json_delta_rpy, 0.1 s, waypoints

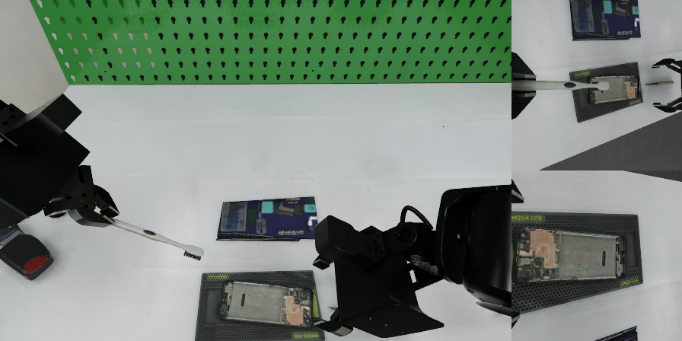R 354 -82 55, 6 57 -82, 99 -12 -1, 96. L 414 242 205, -11 -56 -82, -98 18 0, 10. Camera 131 26 580, 70 -2 -71, -2 -100 1

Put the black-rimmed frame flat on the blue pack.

{"right": {"position": {"x": 1.6, "y": 44.8, "z": 5.5}, "rotation": {"roll": -3.7, "pitch": 0.1, "yaw": 0.7}}, "left": {"position": {"x": 0.1, "y": 0.1, "z": 0.2}, "rotation": {"roll": -0.2, "pitch": 0.1, "yaw": 0.0}, "grip": 0.03}}
